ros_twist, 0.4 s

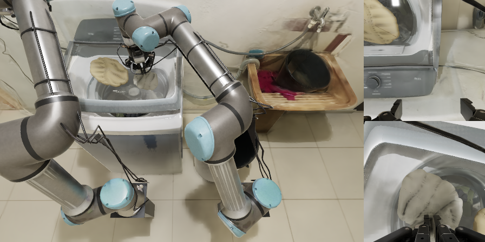R 527 223 1013, 5 -4 -100, -27 96 -5, 9. L 617 594 1254, 57 -2 -82, 2 100 0, 87. Camera -125 49 1681, 49 -1 -87, 0 -100 1

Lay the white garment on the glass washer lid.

right_twist: {linear: {x: 0.000, y: -0.001, z: 0.000}, angular: {x: 0.00, y: 0.00, z: 0.01}}
right_gripper: {position: 0.000}
left_twist: {linear: {x: 0.000, y: 0.000, z: 0.000}, angular: {x: 0.00, y: 0.00, z: 0.00}}
left_gripper: {position: 0.088}
